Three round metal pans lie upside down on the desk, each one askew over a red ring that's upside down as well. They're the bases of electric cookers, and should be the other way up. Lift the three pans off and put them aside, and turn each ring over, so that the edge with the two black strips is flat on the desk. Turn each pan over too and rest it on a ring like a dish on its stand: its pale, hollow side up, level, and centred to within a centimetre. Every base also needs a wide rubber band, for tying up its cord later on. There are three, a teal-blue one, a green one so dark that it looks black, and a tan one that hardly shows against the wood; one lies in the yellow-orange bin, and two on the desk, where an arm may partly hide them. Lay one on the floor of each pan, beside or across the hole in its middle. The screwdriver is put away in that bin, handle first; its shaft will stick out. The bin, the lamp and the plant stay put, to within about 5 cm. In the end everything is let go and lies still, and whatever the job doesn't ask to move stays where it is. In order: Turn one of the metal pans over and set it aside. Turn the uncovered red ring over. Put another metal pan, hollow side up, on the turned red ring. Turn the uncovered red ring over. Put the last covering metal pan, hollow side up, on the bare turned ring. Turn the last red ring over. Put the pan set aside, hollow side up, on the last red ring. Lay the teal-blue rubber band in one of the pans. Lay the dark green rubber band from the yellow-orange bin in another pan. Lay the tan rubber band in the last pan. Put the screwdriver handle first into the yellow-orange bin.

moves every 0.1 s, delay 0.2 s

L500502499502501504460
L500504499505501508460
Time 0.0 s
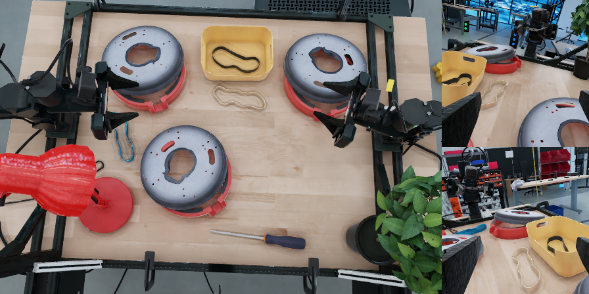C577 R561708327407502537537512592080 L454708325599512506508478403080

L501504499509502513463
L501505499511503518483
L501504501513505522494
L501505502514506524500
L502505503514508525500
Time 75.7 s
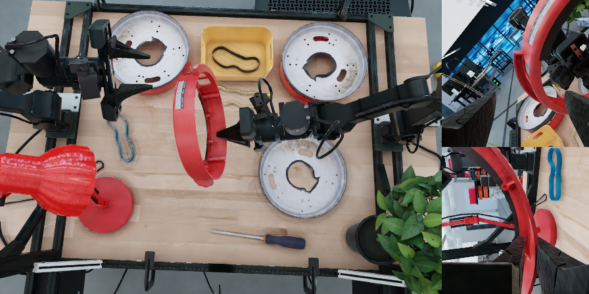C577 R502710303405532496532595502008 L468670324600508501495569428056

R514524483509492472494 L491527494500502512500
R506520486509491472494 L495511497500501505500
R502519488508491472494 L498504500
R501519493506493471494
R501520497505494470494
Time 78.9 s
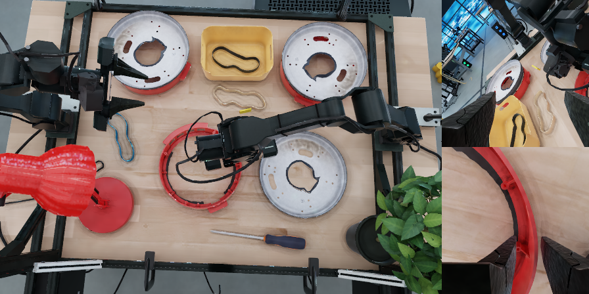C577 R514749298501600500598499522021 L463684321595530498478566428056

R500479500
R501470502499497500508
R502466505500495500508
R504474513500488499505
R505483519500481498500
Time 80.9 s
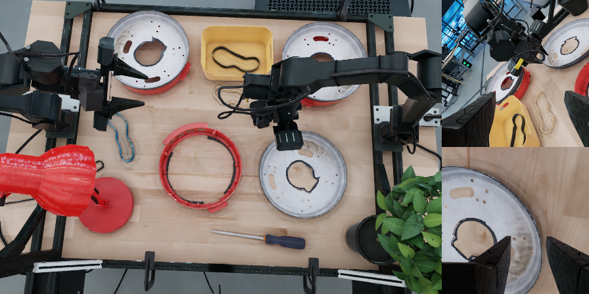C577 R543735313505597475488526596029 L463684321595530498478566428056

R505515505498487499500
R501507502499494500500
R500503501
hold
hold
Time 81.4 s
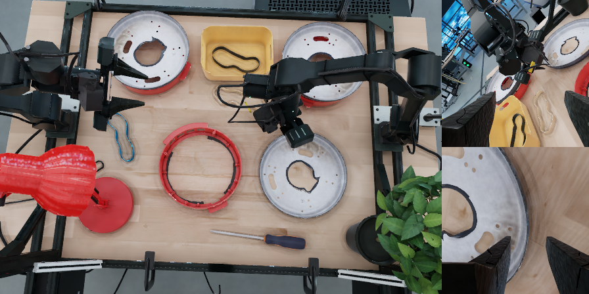C577 R547743316512595472464530588029 L463684321595530498478566428056

hold
R500506498 L500507499501500504500
R500512496 L500513497502501508500
R501517494 L498524494504502515500
R501518494 L496532492505502520500
R502517495 L490539489507504524500
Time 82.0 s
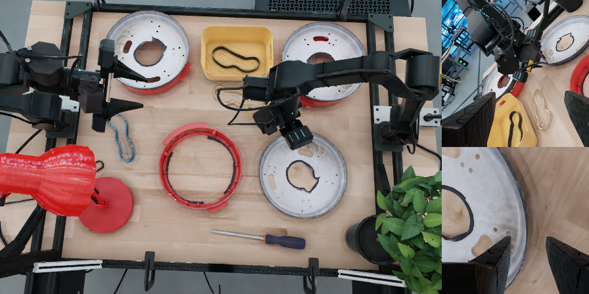C577 R547746315512595473464530588029 L462687320594535497473566430056

R502516496 L486542489507505527500
R502509497 L481543490507505528500
R501503499 L479543492507505528500
R499500500500501500471 L476542494507504528500
R500500499500500500471 L475540495507504528500
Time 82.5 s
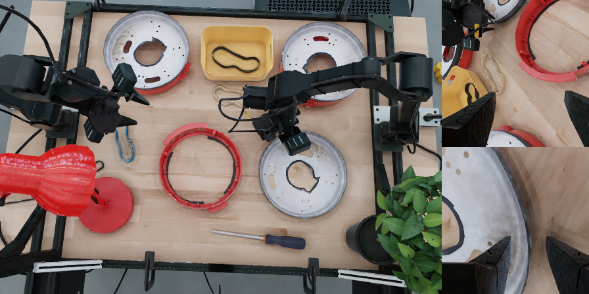C577 R547753313511596473464529588029 L456707315568573498440554441056

R500500500500500500483 L474539496507505528500
L474538498508505528500
L475535500509505527500
L475532501510506526500
R500490500 L478528503510506524500
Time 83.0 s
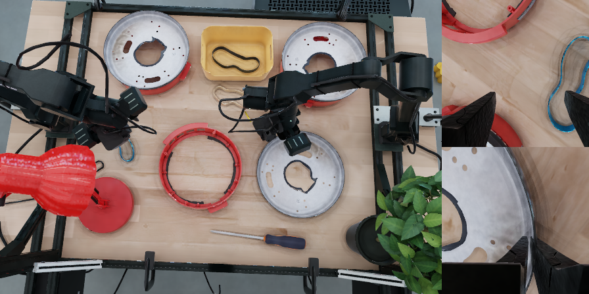C577 R548753313512595473464530588003 L443727314527596506416526453056

R501479499 L481524504510506522500
R495464498500504500498 L487517503508505515500
R491455497499508499498 L492511501505504510500
R480450492499518499498 L497505500503502504500
R472450488499525499498
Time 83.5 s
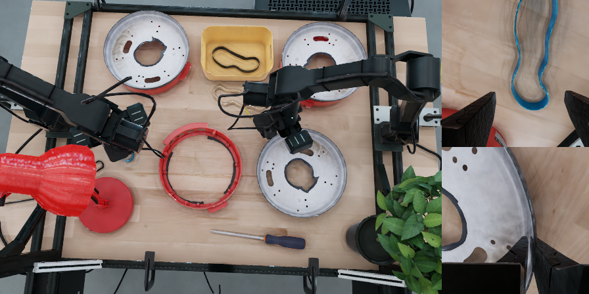C577 R546743313512596473467529590003 L434738315494598521407502464056

R462462489500530501499
R458475493500531503498
R447491499499532504498
R436500503499532505498
R436504505499530502498
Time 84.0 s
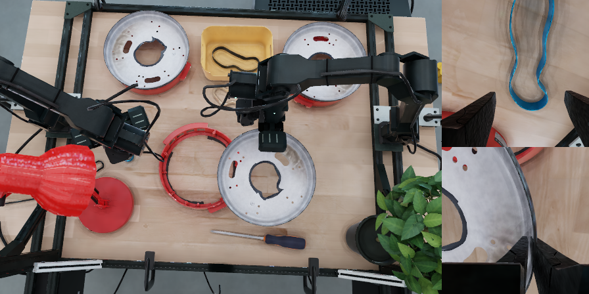C577 R530726309498596471509529595003 L433739315492597523406500465056

R441504505499528499498
R456502503499520499498
R470501502499513499498
R486501501499505500498
R496499500
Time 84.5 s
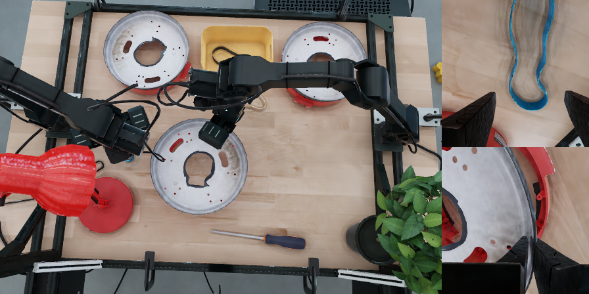C577 R503729312485596475550529581003 L433739315492597523406500465056

hold
R499497500
R499497500
R499498500
hold
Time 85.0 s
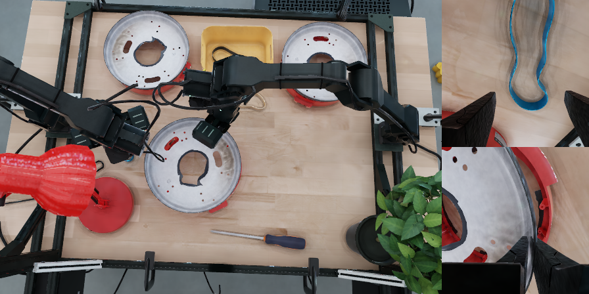C577 R501729312485596475553529580003 L433739315492597523406501465056

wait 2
R504507501 L500506503500499500500
R507516504500500499498 L500513506
R509523505 L499521507
R507524505 L499524506500499500500
R504521503 L498524506
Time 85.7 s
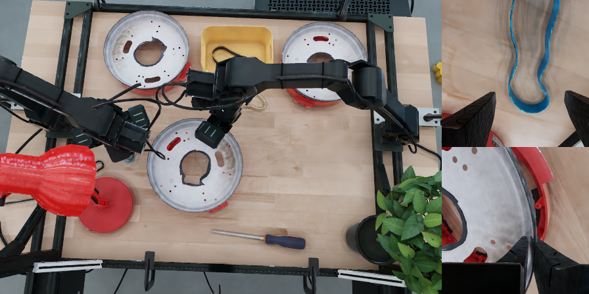C577 R503733313485596474552529580003 L433742317491597523407500464056

R501517501 L498522505
R500509500 L499516505
R500504500 L498512504
R500501500500500499519 L500506501
R500501500500500499519 L499502500
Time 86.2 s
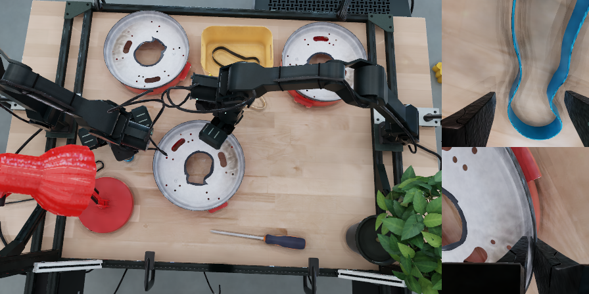C577 R504741314485596474553529580003 L433752319492597522407501463056

R500501500500500500514 L500500500500501500460
L500501500500501500460
R503491503 L500500500500500500460
R504480506 L500499500500500500476
R507469517502501500500 L501500500500500500490
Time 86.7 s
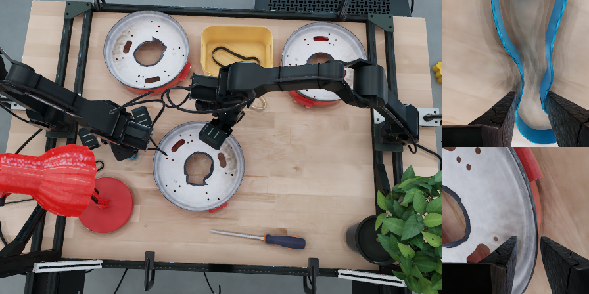C577 R504740314485595474552530580020 L432754320491597523407500463017

R510465526503502499500
R512470546507502500500
R513478560511502501500
R514487568517494503500 L500489499
R514491568521487505500 L501479498
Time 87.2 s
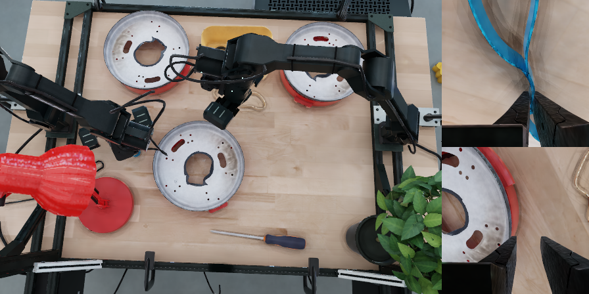C577 R508726327485597480554525580020 L432753320491597523407500463003

R516503563521482500500 L505464501501497502498
R518514561519482495500 L508455505502495505498
R522522554513488489500 L513452519502487507498
R524526549509494484500 L514454532503480509498
R520521536504499486500 L511463548502474505498
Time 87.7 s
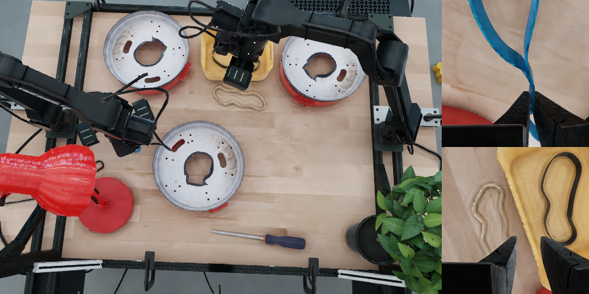C577 R517726359487599507532497595020 L435739321486596524409497458003

R515514524502500489500 L507471558501471499498
R507506511500500495500 L502483565502469493498
R502502503 L499491568503470490498
L500500570503472491498
L503504570502474493498
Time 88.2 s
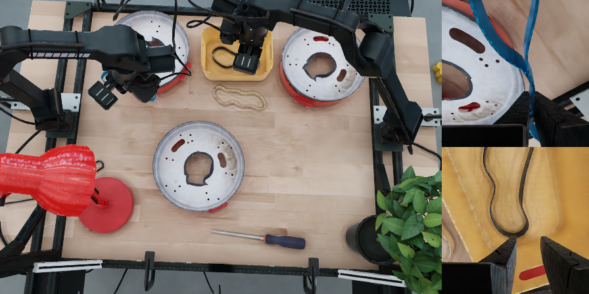C577 R525734372504599512529487595020 L440724347476596516439498421003

L509512557500481497498
L514519546498487500498
L512525527497493501498
L508527515498496501498
L504526505
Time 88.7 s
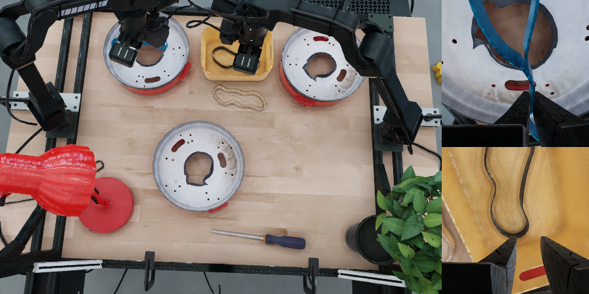C577 R524734372504599512528487595020 L444730375477597510469502405003

L502523501
L500514500
L500505500
hold
hold
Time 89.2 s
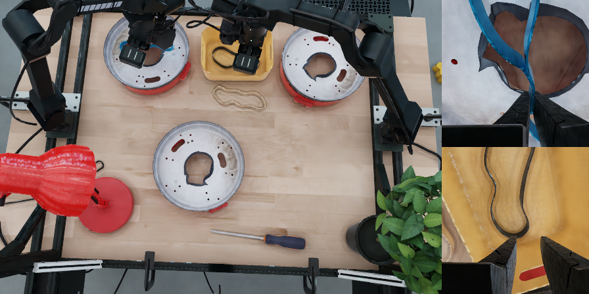C577 R524734372504599512528488595020 L446740378477597508471501404003

hold
hold
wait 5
R500509503 L499500500500500500540
R500519504501498500500 L500500499500501500540
R500526504 L499500500500500500538
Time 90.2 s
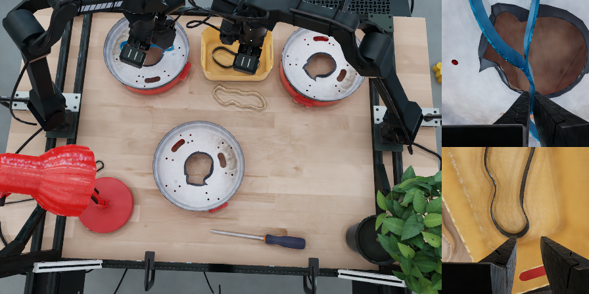C577 R524734372504599512528488595020 L446740378477597508471501404007

R500529504 L500500500500500500517
R500529504 L500500500500500500505
R501530504
R500522503
R500515503
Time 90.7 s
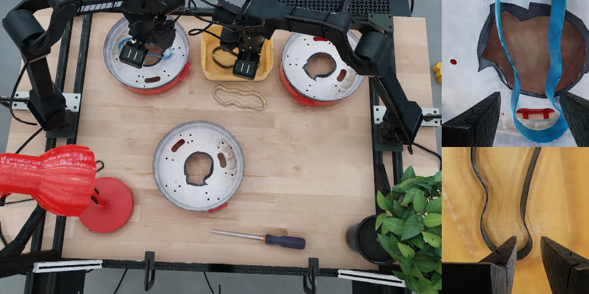C577 R525747374503599512527487596020 L446740378477597508471501404048

R500507501
R500503500
R500500501500500500480 L502491499
R500501500500500499480 L504481498
R499500500500500500491 L509469497
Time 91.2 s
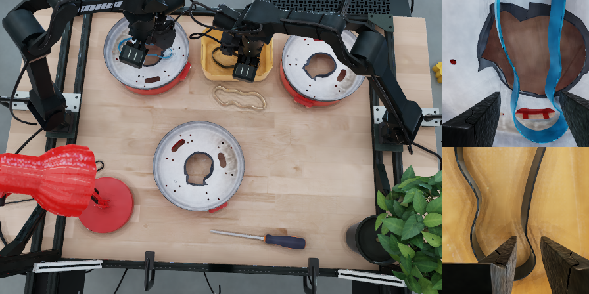C577 R525753374503599512527487595015 L446740378477597508471501404048

L512461496500501499500
L523468493500502496472
L531479490500504493472
R501491500 L541487478500500486482
R501481500 L546488467500496480500
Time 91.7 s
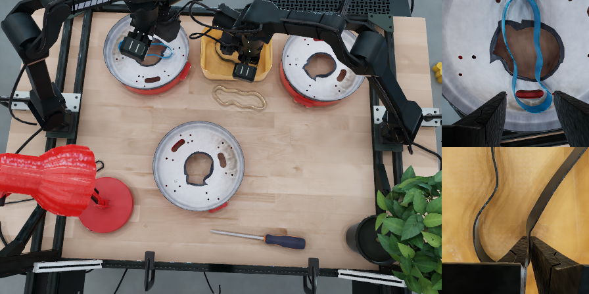C577 R525753374504599512527487596002 L453725375479597508468501405031

R501466500 L549491457497490477500
R500455500 L549493454494486477500
R507456501500504500499 L553498458492487481500
R513460502499507500499 L557501464492490485500
R526465504499516501499 L560508471494495490500
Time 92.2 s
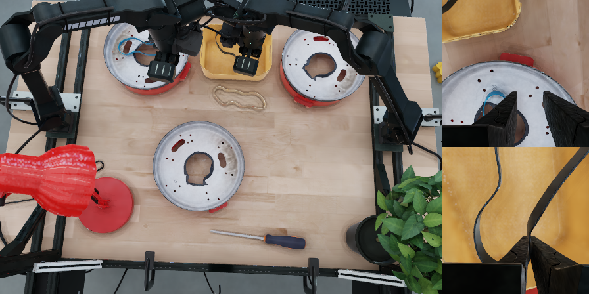C577 R525740374504599512527487595002 L476721356512599503483505402021

R537467505499523502499 L561512476495498493500
R548471505500528503499 L560519479497500496500
R552472503501529504499 L558524481498502497500
R555476497504527506499 L550527483499504499500
R555480493507524507499 L544528485500504500500
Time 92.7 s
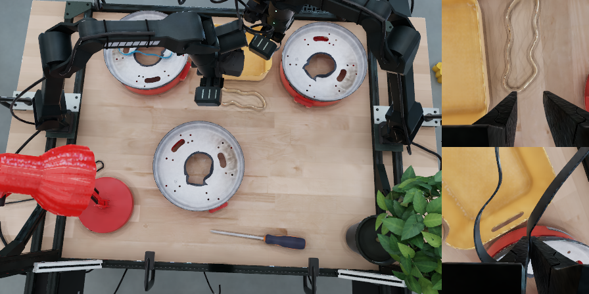C577 R542723376506599510557488581002 L505728342525597496489498401021

R550496484506520506499 L532523489501503500500
R546509479504518504499 L523518492501502500500
R545522472498521500499 L512509495
R545527468494525498499 L504503500
R539529471492524497499
